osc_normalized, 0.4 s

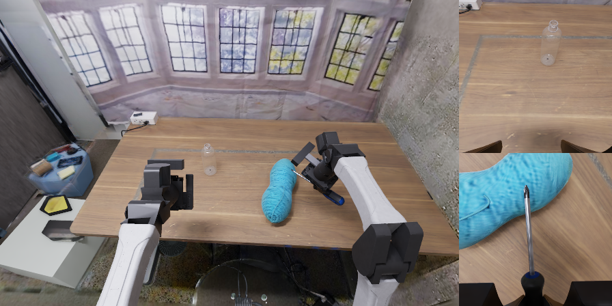R 438 -241 155, 34 2 -94, 69 -68 24, 21. L 336 255 222, 76 1 -65, 1 -100 0, 74. Camera -46 61 842, 69 5 -72, 5 -100 -2

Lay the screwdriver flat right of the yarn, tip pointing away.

[0.185, -0.362, -0.295, 0.042, 0.085, -0.678, 1.00, 0.417, -0.101, -0.096, -0.001, -0.094, -0.040, -0.99]
